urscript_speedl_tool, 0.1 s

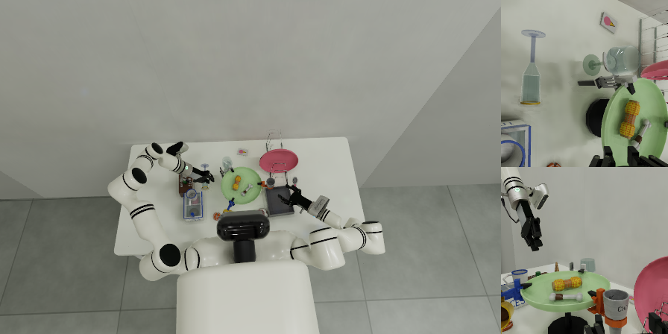R 143 1293 542, -78 17 60, 61 -1 80, 56. L -198 1237 577, 55 83 6, 83 -55 8, 21. Camera 1438, -1 89 46, 100 1 0

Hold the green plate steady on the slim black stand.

speedl(in_tool([0.000, 0.000, 0.000, 0.00, 0.00, 0.00]), a=5) # right
rq_move(43) # right
speedl(in_tool([-0.001, -0.013, 0.132, 0.00, 0.00, 0.00]), a=5) # left
rq_move(178) # left
